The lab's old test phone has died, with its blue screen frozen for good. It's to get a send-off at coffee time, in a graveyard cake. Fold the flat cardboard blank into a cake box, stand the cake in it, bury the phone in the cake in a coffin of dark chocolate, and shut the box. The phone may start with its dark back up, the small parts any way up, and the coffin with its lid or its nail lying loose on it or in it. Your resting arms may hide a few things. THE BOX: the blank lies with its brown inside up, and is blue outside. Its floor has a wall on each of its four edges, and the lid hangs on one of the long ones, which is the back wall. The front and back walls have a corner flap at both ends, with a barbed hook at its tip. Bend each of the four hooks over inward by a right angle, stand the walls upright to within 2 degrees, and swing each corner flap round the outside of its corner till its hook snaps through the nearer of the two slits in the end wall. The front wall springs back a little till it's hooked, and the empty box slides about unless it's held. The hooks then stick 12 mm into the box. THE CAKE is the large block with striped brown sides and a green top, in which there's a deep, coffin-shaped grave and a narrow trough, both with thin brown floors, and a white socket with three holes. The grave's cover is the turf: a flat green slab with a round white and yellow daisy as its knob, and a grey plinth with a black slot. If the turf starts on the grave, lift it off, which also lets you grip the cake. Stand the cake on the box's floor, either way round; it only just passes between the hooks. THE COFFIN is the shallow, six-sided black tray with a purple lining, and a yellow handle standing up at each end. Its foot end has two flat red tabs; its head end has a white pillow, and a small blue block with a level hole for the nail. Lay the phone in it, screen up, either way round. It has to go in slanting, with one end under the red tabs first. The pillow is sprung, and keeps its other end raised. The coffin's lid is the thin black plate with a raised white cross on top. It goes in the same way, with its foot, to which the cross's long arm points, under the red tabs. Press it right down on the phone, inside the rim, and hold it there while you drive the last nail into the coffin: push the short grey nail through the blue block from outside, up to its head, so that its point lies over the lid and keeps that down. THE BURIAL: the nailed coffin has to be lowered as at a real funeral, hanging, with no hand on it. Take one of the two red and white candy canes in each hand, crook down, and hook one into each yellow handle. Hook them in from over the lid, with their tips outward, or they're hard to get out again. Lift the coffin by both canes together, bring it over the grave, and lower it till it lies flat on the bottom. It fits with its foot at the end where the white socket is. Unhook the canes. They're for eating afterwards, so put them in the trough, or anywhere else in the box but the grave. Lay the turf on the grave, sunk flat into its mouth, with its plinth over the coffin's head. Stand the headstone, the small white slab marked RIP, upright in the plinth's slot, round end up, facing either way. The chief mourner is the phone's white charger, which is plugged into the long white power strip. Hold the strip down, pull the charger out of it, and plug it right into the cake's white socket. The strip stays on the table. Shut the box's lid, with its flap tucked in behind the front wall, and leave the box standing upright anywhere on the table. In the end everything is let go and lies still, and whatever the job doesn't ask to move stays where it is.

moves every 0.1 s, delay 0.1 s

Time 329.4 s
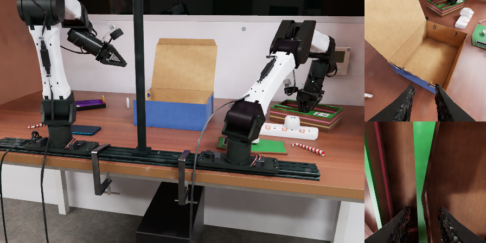C518 R612585526489599511565499576021 L450540530582554520523501403024

R498500500500500501490
R498501500500500502491
R497501500500500502491
R498501500
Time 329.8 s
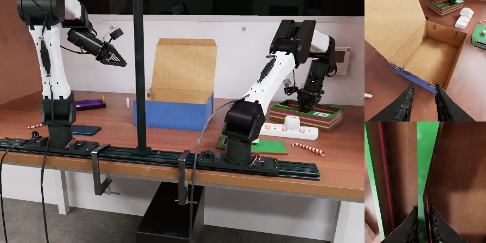C518 R612585526489599511565499576011 L450540530582554520523501403024

R498501500
R498501500
R498501500
R498501500
R498501500
R498501500
R498501500
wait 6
R499498501
R499495501
R499492501
R500489502
R499485502
R499482503
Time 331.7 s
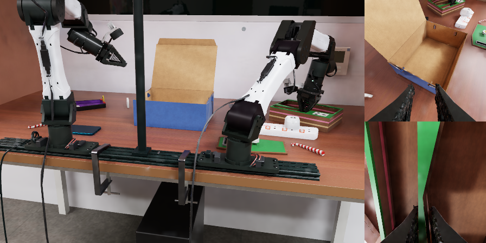C518 R611584525486599509565502576011 L450540530582554520523501403024

R495475503503500498490
R491468502503500498490
R485460501503500498490
R481452500504500497490
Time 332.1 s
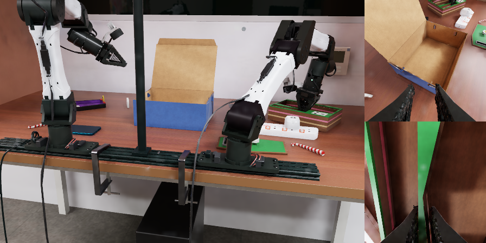C518 R608583524484598507564506576011 L450540530582554520523501403024

R481446500506500496490
R481442499506501494490
R476441494506500494490
R471443489506500495490
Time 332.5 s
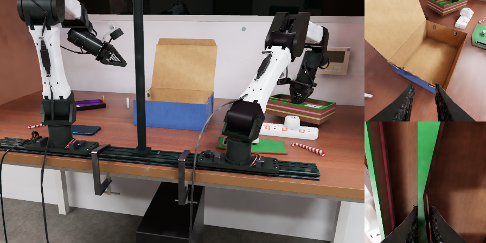C518 R602576524483598506564506577011 L450540530582554520523501403024

R468449484505499495490
R468454482506498495490
R473461484506498495490
R473463484506498495490
